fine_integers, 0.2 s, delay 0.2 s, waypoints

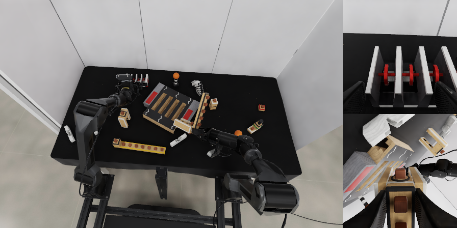R 212 -143 130, 46 77 -45, -45 64 63, 31. L 545 214 42, 86 2 -51, 2 -100 0, 76. Camera -158 -24 922, 50 0 -87, 3 -100 2
21186,-14279,13023,-2770,22127,10841,3123,54494,21446,4247,-27207,-320,-15578,7575

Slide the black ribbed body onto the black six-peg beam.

21223,-14302,13037,-2704,22164,10723,0,54489,21457,4189,-27121,-525,-15700,7610
